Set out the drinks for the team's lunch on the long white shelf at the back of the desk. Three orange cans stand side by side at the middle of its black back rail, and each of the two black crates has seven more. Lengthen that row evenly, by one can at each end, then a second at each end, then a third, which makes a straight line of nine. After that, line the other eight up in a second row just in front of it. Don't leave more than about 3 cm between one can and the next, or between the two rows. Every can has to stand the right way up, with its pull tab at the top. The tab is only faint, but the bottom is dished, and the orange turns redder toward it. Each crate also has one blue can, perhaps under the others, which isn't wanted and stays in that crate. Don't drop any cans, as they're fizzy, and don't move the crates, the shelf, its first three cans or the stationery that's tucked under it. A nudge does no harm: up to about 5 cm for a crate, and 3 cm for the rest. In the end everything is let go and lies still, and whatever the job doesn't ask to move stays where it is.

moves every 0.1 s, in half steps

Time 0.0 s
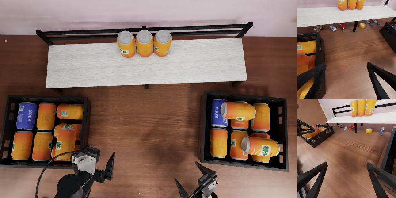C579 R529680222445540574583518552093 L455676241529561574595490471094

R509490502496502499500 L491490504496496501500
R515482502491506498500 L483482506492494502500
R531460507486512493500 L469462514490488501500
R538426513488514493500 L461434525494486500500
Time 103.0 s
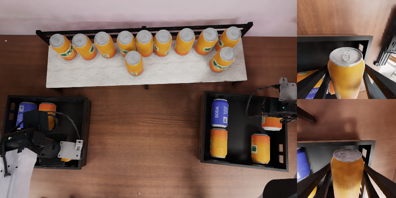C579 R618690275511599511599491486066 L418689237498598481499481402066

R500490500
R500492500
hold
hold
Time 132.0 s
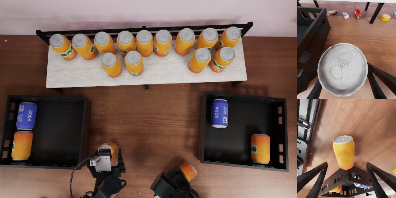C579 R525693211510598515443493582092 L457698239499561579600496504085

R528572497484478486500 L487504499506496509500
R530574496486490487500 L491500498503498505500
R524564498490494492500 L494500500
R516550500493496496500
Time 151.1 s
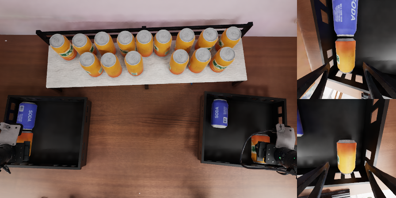C579 R610691238511598517599491488085 L370691243474595517596527496076

R500550500 L486548504
R501558504 L483556506
R501562504 L484560508
R501556504 L486554510
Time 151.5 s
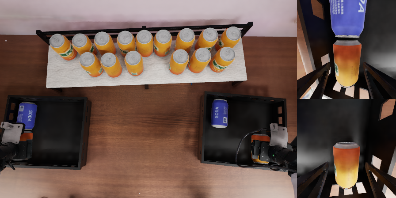C579 R611701239511598517599491488085 L366700245474595516596527498076

R501546504 L490546511
R501528504 L496528507
R501514504 L498514507502502499500
R499504502 L499504504
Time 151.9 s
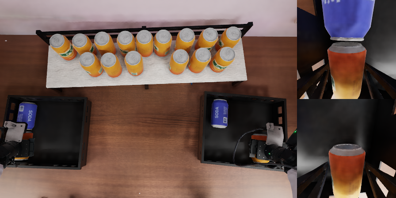C579 R611706240510598516599492488085 L365705246474595516596526498076

L501500504
hold
hold
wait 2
R499500502500500500460 L501500502500502500460
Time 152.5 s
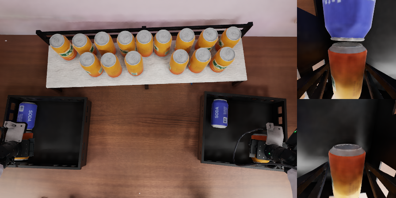C579 R611706240510598516599492488075 L365705246474595516596526498070

R501500502499500498460 L501500502500500500460
R499500502500500500460 L501500502500500500460
R500500500499500498460 L501500502500500500460
R500500500499500498460 L501500502500500500460
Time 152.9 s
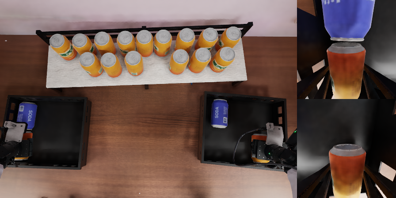C579 R611706240510598516599492488066 L365705246474595516596526498065

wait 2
R505480503501500498490 L501480502
R507460504 L501462502502500501490
R508434506505500495490 L499432504
R511406512509500494490 L498406509508500506490
R516388521512500491490 L493388514511500512490
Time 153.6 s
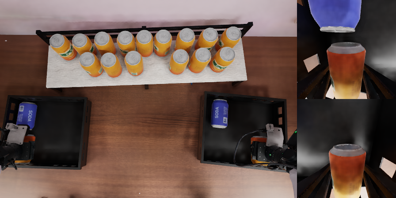C579 R610704237507599511599494489066 L369703242481598511598520496065

R519378524513500488490 L486372524517500516490
R517398525514500490490 L483388523517500516490
R516420523514500490490 L482410519514500515490
R514436521514500490490 L482430519512500513490
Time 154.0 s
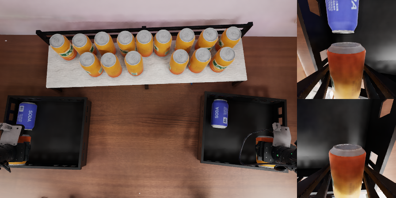C579 R610696237507599510599494489066 L370696242480597512598520496065

R514442521514500490490 L483438521512500513490
R514442523516500490490 L481438522512498513490
R514442523516500490490 L481438522514498513490
R514442521516500492490 L481440522514498515490
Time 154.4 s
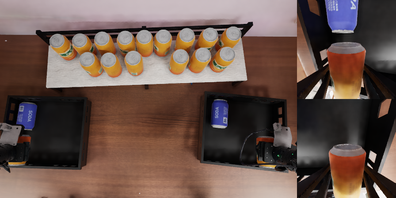C579 R611694237508599511599493488066 L370695242481597512598520496065

R511450520514500492490 L481442522512500515490
R508470514509500496490 L482446519512498513490
R500492506 L487462514509498510490
R498502501 L495484505
